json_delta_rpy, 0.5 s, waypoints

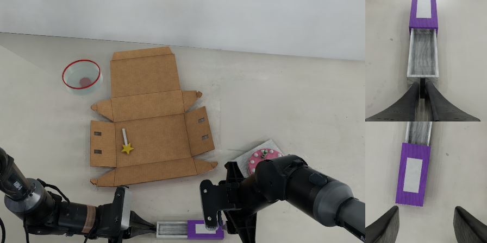R 184 -94 81, -3 26 -97, 98 20 2, 51. L 148 67 25, 7 -79 -60, -100 -9 0, 5. Camera 21 -21 713, 51 5 -86, 9 -100 0

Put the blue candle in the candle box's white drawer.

{"right": {"position": {"x": 57.3, "y": -57.2, "z": 33.8}, "rotation": {"roll": -14.5, "pitch": -4.6, "yaw": 12.2}, "grip": 0.40}, "left": {"grip": 0.01}}
